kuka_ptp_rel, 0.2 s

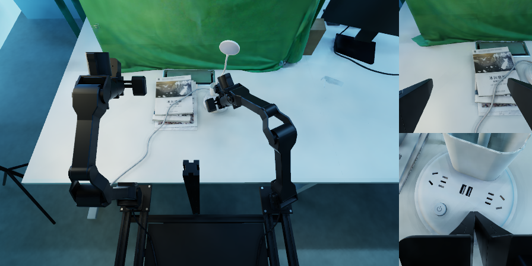R joints 26 122 90 -27 3 5, 474 -81 45, 48 17 -86, 34 -94 0, 0. L joints -1 76 94 -59 -1 0, 352 294 335, 75 0 -66, -1 -100 -1, 86. Camera -149 26 908, 46 0 -89, 0 -100 0

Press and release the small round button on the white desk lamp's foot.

R: PTP_REL {A1 0.03, A2 -1.72, A3 1.09, A4 -2.55, A5 0.03, A6 0.01}
R: GRIP(40.9)
